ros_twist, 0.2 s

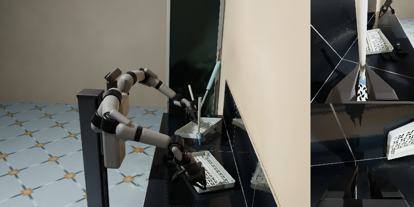R 541 -392 124, 52 8 -85, 1 99 11, 25. L 505 228 156, 39 -85 -37, -92 -36 -14, 13. Base. Camera 497 -1552 925, -14 93 -34, 99 15 0

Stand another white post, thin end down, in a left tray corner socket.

right_twist: {linear: {x: 0.000, y: 0.000, z: 0.000}, angular: {x: 0.00, y: 0.00, z: 0.00}}
right_gripper: {position: 0.025}
left_twist: {linear: {x: 0.004, y: 0.013, z: -0.032}, angular: {x: 0.00, y: 0.00, z: 0.01}}
left_gripper: {position: 0.000}
cmd_vel: {linear: {x: 0.000, y: 0.000}, angular: {z: 0.00}}
